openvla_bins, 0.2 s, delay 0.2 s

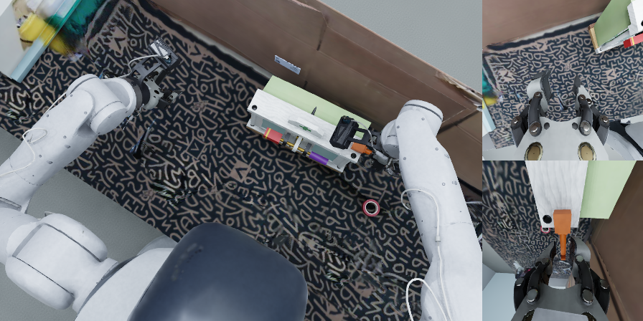R 319 -13 1089, 0 17 99, 45 -88 15, 25. L -168 -177 1099, 45 -28 85, 68 72 -12, 40. Camera 1272, 0 -17 -99

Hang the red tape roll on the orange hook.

128 127 124 128 128 128 59 128 128 128 128 128 128 87
